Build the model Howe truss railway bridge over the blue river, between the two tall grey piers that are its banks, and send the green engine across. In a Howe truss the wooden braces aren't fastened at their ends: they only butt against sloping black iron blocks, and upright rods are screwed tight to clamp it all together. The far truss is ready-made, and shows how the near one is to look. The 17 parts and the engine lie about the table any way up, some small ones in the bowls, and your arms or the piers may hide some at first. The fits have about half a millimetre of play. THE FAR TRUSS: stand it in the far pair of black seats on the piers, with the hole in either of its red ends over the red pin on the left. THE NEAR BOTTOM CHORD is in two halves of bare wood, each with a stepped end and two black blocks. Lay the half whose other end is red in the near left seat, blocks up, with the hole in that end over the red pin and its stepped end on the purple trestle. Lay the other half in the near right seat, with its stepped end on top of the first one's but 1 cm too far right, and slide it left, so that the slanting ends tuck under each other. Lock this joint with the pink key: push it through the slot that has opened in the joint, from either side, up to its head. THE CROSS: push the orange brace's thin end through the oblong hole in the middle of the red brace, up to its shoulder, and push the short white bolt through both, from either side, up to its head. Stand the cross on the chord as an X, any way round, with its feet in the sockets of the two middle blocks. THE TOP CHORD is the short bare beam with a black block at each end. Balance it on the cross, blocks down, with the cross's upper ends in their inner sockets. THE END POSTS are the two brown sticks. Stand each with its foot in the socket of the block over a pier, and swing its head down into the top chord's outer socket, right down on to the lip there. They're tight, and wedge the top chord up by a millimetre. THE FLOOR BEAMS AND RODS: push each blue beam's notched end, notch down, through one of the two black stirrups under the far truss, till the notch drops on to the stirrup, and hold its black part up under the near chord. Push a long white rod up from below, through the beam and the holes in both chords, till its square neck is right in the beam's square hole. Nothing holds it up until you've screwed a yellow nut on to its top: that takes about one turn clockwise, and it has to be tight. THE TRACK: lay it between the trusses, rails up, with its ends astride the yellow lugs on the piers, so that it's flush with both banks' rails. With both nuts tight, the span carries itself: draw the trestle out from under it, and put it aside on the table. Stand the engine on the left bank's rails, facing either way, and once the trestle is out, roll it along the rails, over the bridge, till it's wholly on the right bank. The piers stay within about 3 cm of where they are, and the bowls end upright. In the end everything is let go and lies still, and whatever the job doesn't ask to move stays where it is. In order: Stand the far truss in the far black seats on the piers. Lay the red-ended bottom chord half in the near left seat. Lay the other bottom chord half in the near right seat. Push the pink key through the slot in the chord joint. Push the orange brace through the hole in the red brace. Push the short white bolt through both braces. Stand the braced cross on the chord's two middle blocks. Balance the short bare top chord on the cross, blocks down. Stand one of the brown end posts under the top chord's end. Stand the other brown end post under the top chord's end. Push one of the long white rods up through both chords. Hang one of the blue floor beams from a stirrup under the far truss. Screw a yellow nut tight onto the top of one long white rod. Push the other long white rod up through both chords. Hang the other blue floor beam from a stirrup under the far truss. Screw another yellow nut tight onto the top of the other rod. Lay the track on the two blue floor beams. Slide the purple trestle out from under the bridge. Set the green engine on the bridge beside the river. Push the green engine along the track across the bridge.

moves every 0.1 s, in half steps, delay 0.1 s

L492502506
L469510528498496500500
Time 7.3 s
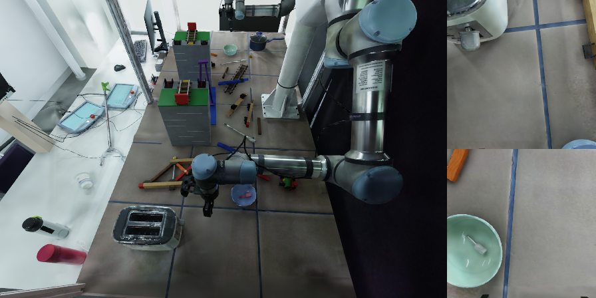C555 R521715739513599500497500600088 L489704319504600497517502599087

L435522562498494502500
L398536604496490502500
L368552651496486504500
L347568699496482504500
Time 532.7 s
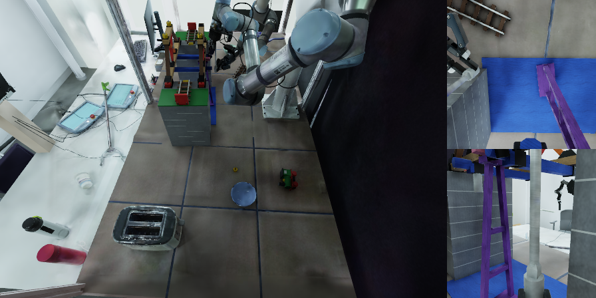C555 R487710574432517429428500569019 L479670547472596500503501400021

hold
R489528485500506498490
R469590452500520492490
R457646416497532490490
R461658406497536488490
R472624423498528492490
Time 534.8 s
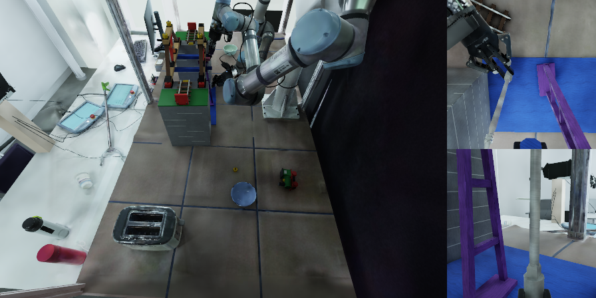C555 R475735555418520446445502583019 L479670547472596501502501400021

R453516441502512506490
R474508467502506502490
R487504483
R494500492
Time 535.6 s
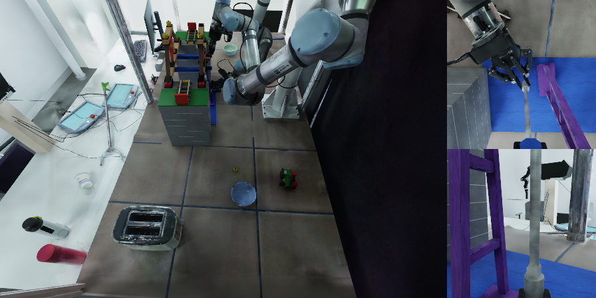C555 R469737547415519450449500586019 L479670547472596501502501400021

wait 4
R502490502
R504480504
R504468504
R504462502
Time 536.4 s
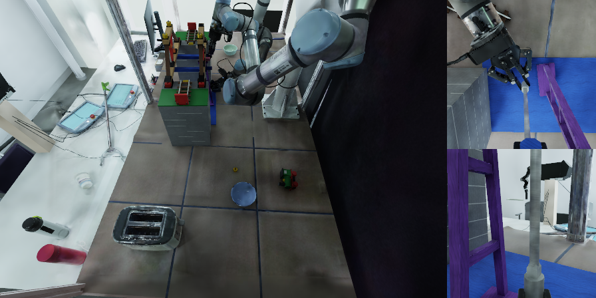C555 R469736547415519450449500586019 L479670547472596501502501400021

R502456502
R500454500
R500454500
R500454500
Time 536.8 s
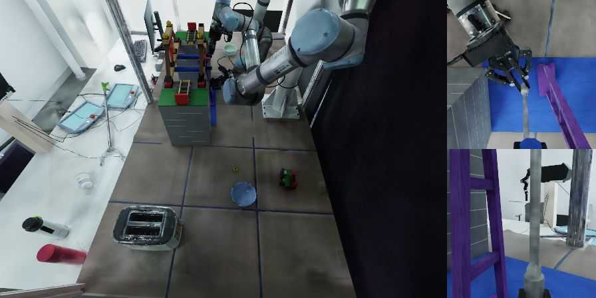C555 R469731547415519450449500586019 L479670547472596501502501400021

R500452500
R500452500
R500452500
R500452500
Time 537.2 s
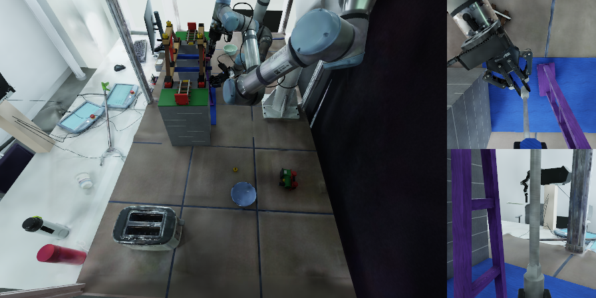C555 R469726547415519450449500586020 L479670547472596501502501400021

R500458500
R500458500
R500456500
R500454498
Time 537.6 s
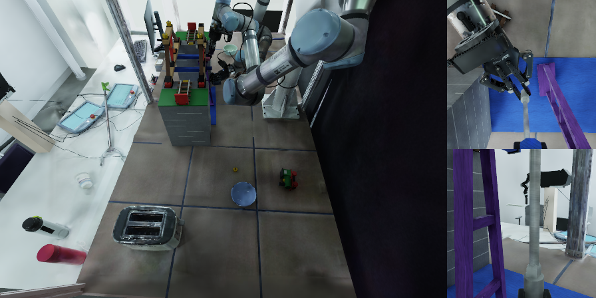C555 R469721547415519450449500586020 L479670547472596501502501400021

R500454498
R500454498
R500452498
R498450498
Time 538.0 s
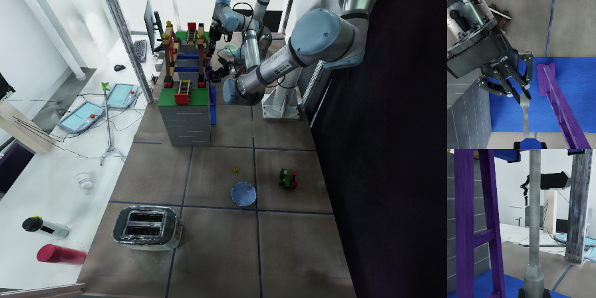C555 R470715547415519450449500586020 L479670547472596501502501400021

R498452498
R498450498
R500450498
R500448498
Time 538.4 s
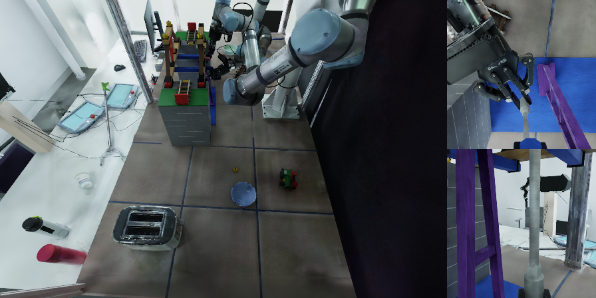C555 R469709547415519450449500586020 L479670547472596501502501400021

R500452498
R500450498
R500450496
R500450496
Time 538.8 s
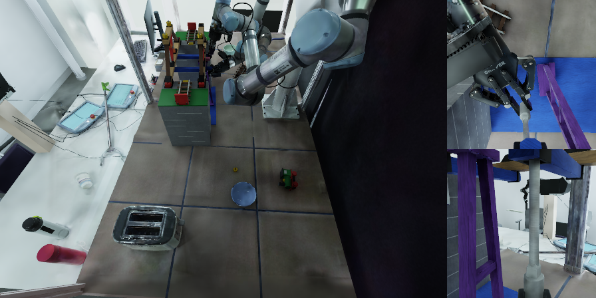C555 R469703547415519450449500586020 L479670547472596501502501400021

R500454496
R500466498
R500478498
R500486498
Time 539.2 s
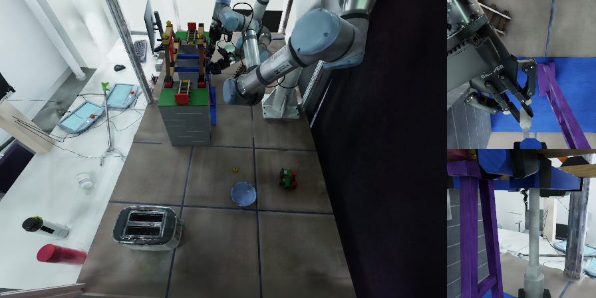C555 R469699547415519450449500586020 L479670547472596501502501400021

R500492498
R498494498
hold
hold
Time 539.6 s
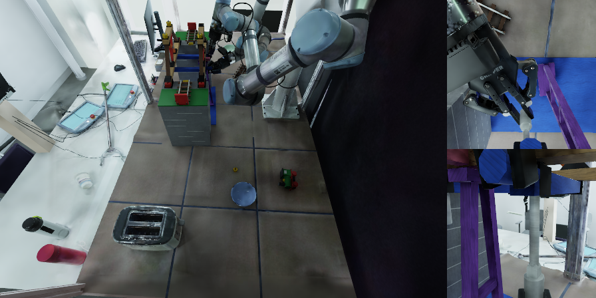C555 R469698547415519450449500586020 L479670547472596501502501400021

hold
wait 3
R502496500498502502490
R504490500
R504480500
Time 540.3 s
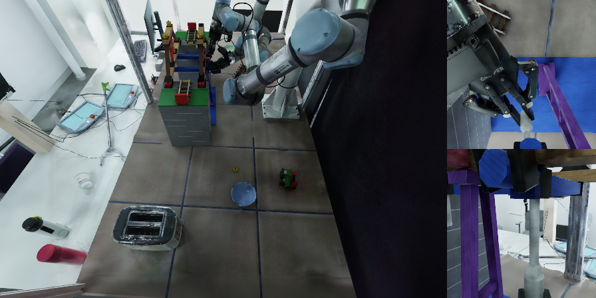C555 R469697547415519450449500586020 L479670547472596501502501400021

R504470500
R504464500
R502460500
R502458500
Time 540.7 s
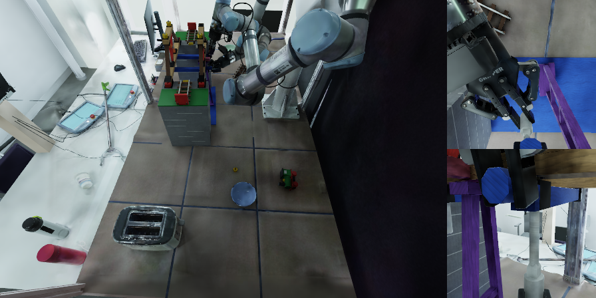C555 R469694547415518451450501587020 L479670547472596501502501400021

R500456500
R500456500
R500456500
R500456500
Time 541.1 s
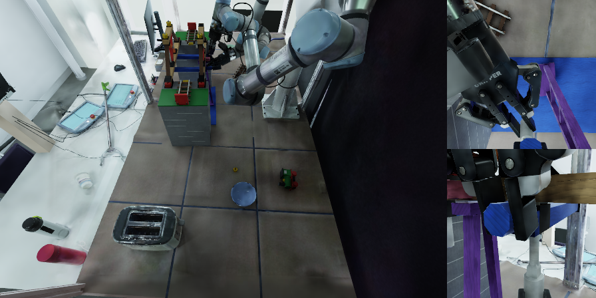C555 R469688547415518451450500587020 L479670547472596501502501400021

R500456500
R500456500
R500456500
R500466500
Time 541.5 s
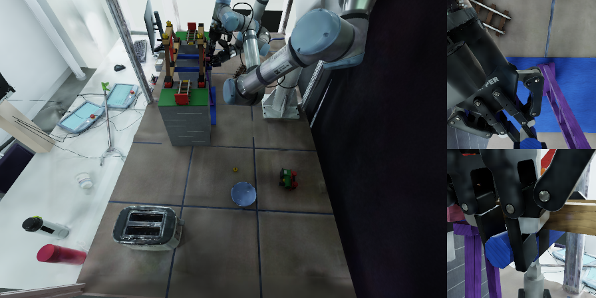C555 R469683547415518451450500587020 L479670547472596501502501400021

R502476500
R502486500
R502492500
R500496500
